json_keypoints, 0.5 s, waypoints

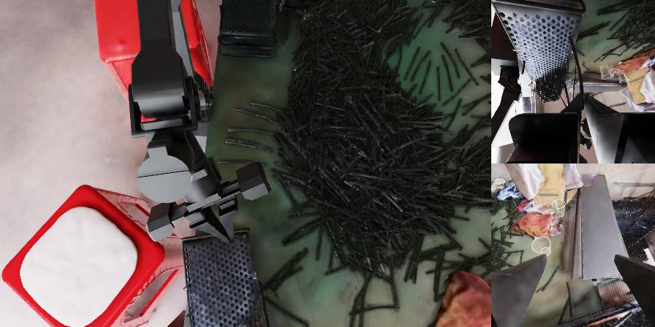R 352 -335 267, 75 -2 -66, -1 -100 1, 86. L 125 15 238, 45 -63 -63, 88 45 17, 2. Camera 153 -1 747, -2 26 -97, 100 9 0
{"right": {"points": [261.9, -332.7, 345.8, 352.9, -281.7, 266.3, 351.3, -387.6, 267.1]}, "left": {"points": [71.0, 91.2, 313.7, 134.1, 19.9, 239.8, 115.2, 10.3, 236.1]}}

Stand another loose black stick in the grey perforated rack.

{"right": {"points": [261.9, -332.7, 346.0, 353.0, -281.7, 266.5, 351.4, -387.6, 267.3]}, "left": {"points": [47.3, 35.7, 282.0, 110.2, -41.0, 213.6, 92.4, -49.1, 209.4]}}
